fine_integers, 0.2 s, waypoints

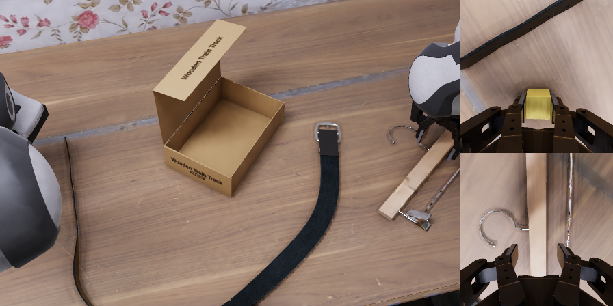R 544 -399 60, -1 0 -100, -83 -56 1, 51. L 683 343 29, -1 -1 -100, -88 47 0, 27. Camera 20 115 871, 58 -14 -80, -24 -97 0
54362,-39935,6021,27696,-14712,-68,5142,68315,34310,2865,16150,-26837,52,2721

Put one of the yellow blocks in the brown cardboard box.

54365,-39935,6022,27704,-14704,-59,5135,68605,34489,2289,16136,-26889,-46,44
